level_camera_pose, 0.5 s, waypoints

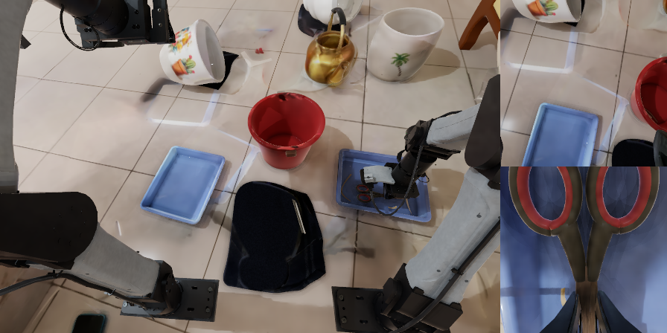R 355 668 286, -5 99 -9, 15 10 98, 13. L -213 217 417, 4 76 65, 100 0 -5, 98. Camera 712, -8 85 52, 100 9 0
R589667322495599491515510598013 L447554354504576565600500495098

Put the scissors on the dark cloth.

R592660327500600500515500599000 L447554354503576565600500495098
